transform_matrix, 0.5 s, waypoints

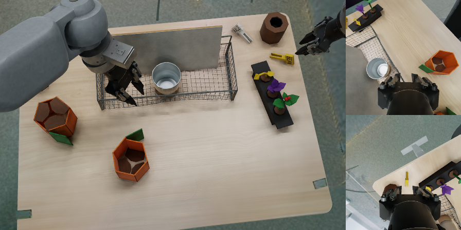R 592 -349 95, 19 31 -93, -86 51 0, 31. L 483 90 125, -16 -29 -94, -82 57 -4, 33. Camera 100 46 1077, 33 -4 -94, -11 -99 0
right matrix: -0.476 -0.860 0.185 0.592 -0.803 0.511 0.306 -0.349 -0.358 -0.003 -0.934 0.095; gripper: 0.031
left matrix: -0.544 -0.824 -0.160 0.483 -0.770 0.565 -0.295 0.090 0.333 -0.037 -0.942 0.125; gripper: 0.033

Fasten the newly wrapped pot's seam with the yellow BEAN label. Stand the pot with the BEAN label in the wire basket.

right matrix: -0.476 -0.859 0.186 0.592 -0.803 0.511 0.307 -0.349 -0.359 -0.003 -0.933 0.095; gripper: 0.030
left matrix: -0.283 -0.934 -0.220 0.414 -0.738 0.359 -0.572 0.148 0.613 0.001 -0.790 0.132
